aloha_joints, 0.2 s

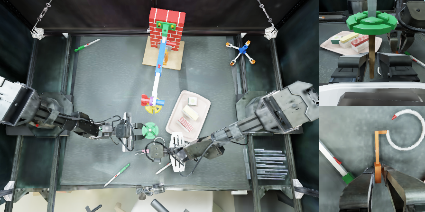R joints 25 19 22 -12 35 34, -165 -72 15, 0 25 -97, 100 1 1, 7. L joints -21 15 50 -27 -53 13, -86 19 96, 0 -96 -27, -100 0 -2, 10. Camera -165 -10 877, 23 -1 -97, -1 -100 1
[-0.366, 0.259, 0.880, -0.472, -0.924, 0.229, 0.16, 0.432, 0.338, 0.376, -0.204, 0.617, 0.587, 0.12]

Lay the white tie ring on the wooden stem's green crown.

[-0.366, 0.259, 0.880, -0.472, -0.924, 0.229, 0.00, 0.431, 0.326, 0.378, -0.208, 0.620, 0.595, 0.00]
